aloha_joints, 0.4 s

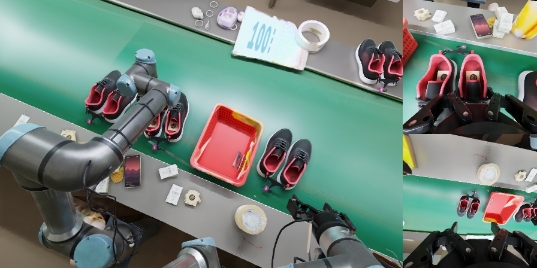R joints 36 -118 115 -103 -64 -58, 409 -345 356, 49 7 -87, -14 99 0, 88. L joints 90 -56 85 -100 -95 -13, 588 318 43, -33 -8 -94, -23 97 0, 75. Camera 280 -55 1025, 28 12 -95, 38 -92 0
[1.570, -0.970, 1.485, -1.747, -1.651, -0.220, 0.85, 0.633, -2.065, 2.014, -1.789, -1.118, -1.011, 1.00]

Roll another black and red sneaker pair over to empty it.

[1.568, -1.044, 1.400, -1.588, -1.652, -0.223, 0.39, 0.634, -2.064, 2.014, -1.789, -1.118, -1.011, 1.00]
